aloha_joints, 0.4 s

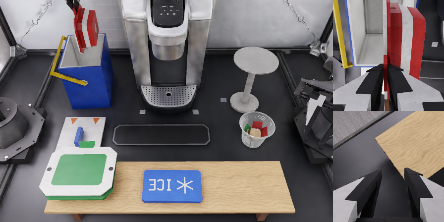R joints 23 -53 59 29 49 -44, -149 -293 215, -57 40 -71, 57 82 1, 25. L joints 45 -10 2 1 98 -50, 214 250 305, 0 0 -100, 9 -100 0, 3. Camera -497 0 668, 68 1 -74, 0 -100 -1
[0.785, -0.166, 0.036, 0.009, 1.706, -0.865, 0.05, 0.393, -0.933, 1.022, 0.506, 0.852, -0.774, 0.41]

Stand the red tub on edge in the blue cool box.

[0.795, -0.204, 0.122, -0.005, 1.628, -0.844, 0.00, 0.393, -0.933, 1.023, 0.506, 0.852, -0.774, 0.43]
